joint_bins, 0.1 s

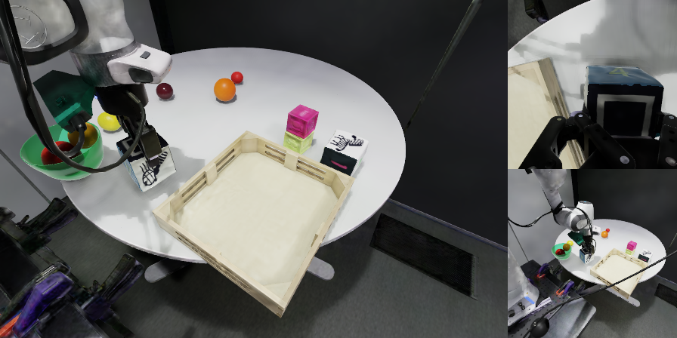R joints -9 13 4 -147 -1 160 12, 446 -36 91, -1 1 -100, 26 96 1, 72. Camera 249 -425 444, 58 37 -72, 55 -84 1

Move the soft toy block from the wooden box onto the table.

128 131 128 128 128 130 128 90
